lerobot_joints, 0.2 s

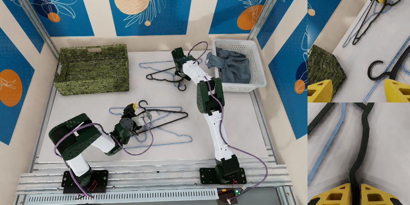R joints 17 150 129 -49 23 47, 571 -201 13, 41 -29 -86, -57 -82 0, 9. L joints -50 99 19 64 -28 39, 301 71 96, 91 -34 -25, -41 -57 -71, 54. Camera -167 -5 971, 50 0 -87, -2 -100 -1
{"right_j1.pos": 17.3, "right_j2.pos": 150.2, "right_j3.pos": 129.4, "right_j4.pos": -48.8, "right_j5.pos": 23.2, "right_j6.pos": 47.2, "right_grip.pos": 9, "left_j1.pos": -49.9, "left_j2.pos": 99.3, "left_j3.pos": 19.1, "left_j4.pos": 63.6, "left_j5.pos": -28.4, "left_j6.pos": 39.2, "left_grip.pos": 58}

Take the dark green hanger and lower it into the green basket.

{"right_j1.pos": 18.1, "right_j2.pos": 147.3, "right_j3.pos": 129.8, "right_j4.pos": -50.2, "right_j5.pos": 23.3, "right_j6.pos": 47.8, "right_grip.pos": 0, "left_j1.pos": -52.8, "left_j2.pos": 100.9, "left_j3.pos": 20.8, "left_j4.pos": 66.8, "left_j5.pos": -31.4, "left_j6.pos": 45.3, "left_grip.pos": 58}
